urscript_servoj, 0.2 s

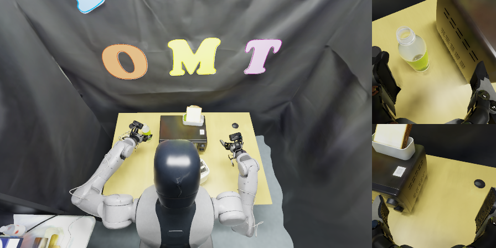R joints -94 -64 119 -128 -45 -18 50, 453 -341 332, 93 26 -27, 28 -96 1, 121. L joints 57 -39 -56 -102 34 3 -33, 551 225 231, 77 -38 -52, -44 -90 1, 98. Camera -131 -19 1418, 53 -4 -84, -3 -100 3
servoj([-1.6432, -1.1229, 2.0691, -2.2353, -0.7871, -0.3203, 0.8699]) # right
rq_move(0) # right
servoj([1.0003, -0.6764, -0.9743, -1.7805, 0.5921, 0.0590, -0.5692]) # left
rq_move(47) # left

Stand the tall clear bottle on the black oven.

servoj([1.0651, -0.6514, -0.9846, -1.7010, 0.5988, -0.0324, -0.4305]) # left
rq_move(45) # left
